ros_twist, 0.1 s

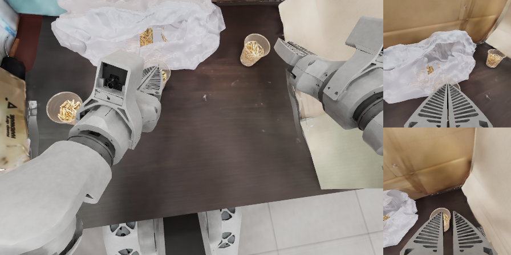R 575 -246 121, 83 -1 -56, -13 -98 -18, 20. L 546 39 78, 75 -33 -57, -40 -92 0, 0. Camera 309 40 478, 26 -16 -95, -11 -98 13

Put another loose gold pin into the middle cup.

right_twist: {linear: {x: 0.000, y: 0.000, z: 0.000}, angular: {x: 0.00, y: 0.00, z: 0.00}}
right_gripper: {position: 0.020}
left_twist: {linear: {x: 0.000, y: 0.000, z: 0.000}, angular: {x: -0.03, y: -0.01, z: -0.01}}
left_gripper: {position: 0.009}
